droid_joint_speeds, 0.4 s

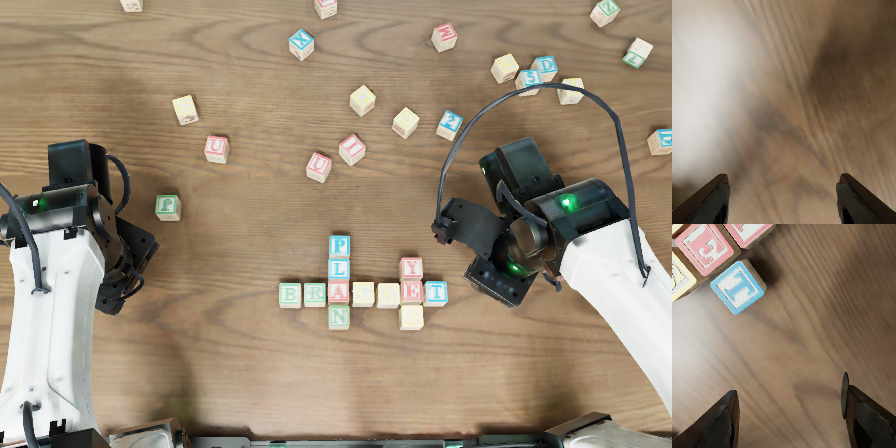R joints 20 82 61 -65 -2 -36, 236 -159 120, 4 5 -100, 83 -56 1, 48. L joints 11 80 59 -67 -3 -52, 227 308 120, 3 7 -100, 89 -45 -1, 50. Camera 35 63 900, 32 -3 -95, -1 -100 3

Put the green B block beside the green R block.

[0.00, 0.00, 0.00, 0.00, 0.00, 0.00, 0.51, 0.00, 0.00, 0.00, 0.00, 0.00, 0.00, 0.50]
